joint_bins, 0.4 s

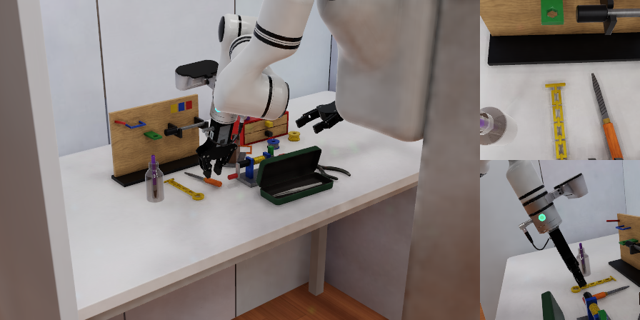R joints 21 102 -101 -35 -61 -82 62, 302 -92 113, 15 93 -33, 97 -21 -14, 66. L joints -20 -126 104 97 174 91 -212, 344 153 52, 30 -1 -95, -2 -100 0, 20. Camera -631 852 578, 72 -57 -39, -62 -78 0

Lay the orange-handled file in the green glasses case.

128 128 128 128 128 128 128 255 102 134 133 107 121 128 94 78
